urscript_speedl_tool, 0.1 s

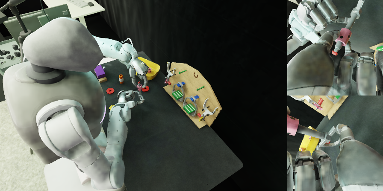R -27 827 672, 85 7 52, 51 9 -85, 65, tips -58 -60 202, -56 -139 201, -27 -79 96, -7 -82 91, 12 -87 82. L -28 748 682, -4 88 -47, 99 -2 -12, 25, tips -49 78 194, -50 114 195, -26 79 97, -7 82 92, 11 86 82. Camera 926, 0 78 63, 100 0 0

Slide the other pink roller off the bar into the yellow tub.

speedl(in_tool([0.000, 0.000, 0.000, 0.00, 0.00, 0.00]), a=5) # right
rq_move(198) # right
set_thumb([0.000, 0.000, 0.000]) # right
set_index([0.000, 0.000, 0.000]) # right
set_middle([0.000, 0.000, 0.000]) # right
set_ring([0.000, 0.000, 0.000]) # right
set_little([0.000, 0.000, 0.000]) # right
speedl(in_tool([-0.070, 0.000, -0.134, 0.00, 0.00, 0.00]), a=5) # left
rq_move(255) # left
set_thumb([0.000, 0.000, 0.000]) # left
set_index([0.000, 0.000, 0.000]) # left
set_middle([0.000, 0.000, 0.000]) # left
set_ring([0.000, 0.000, 0.000]) # left
set_little([0.000, 0.000, 0.000]) # left
